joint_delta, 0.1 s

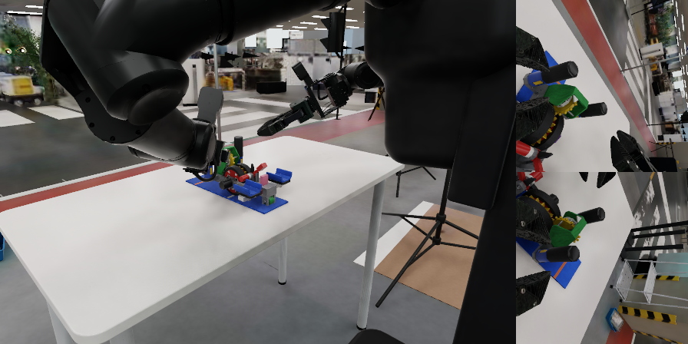R joints -24 -61 43 -123 -59 27 -5, 474 -96 162, 61 62 -50, 70 -71 -3, 36. L joints -37 70 -74 -116 43 -5 8, 454 108 143, 67 -66 -34, -74 -65 -19, 34. Camera -232 644 403, 65 -68 -34, -72 -70 0

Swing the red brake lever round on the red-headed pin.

R521427470468464474512501 L494532491442455546520491
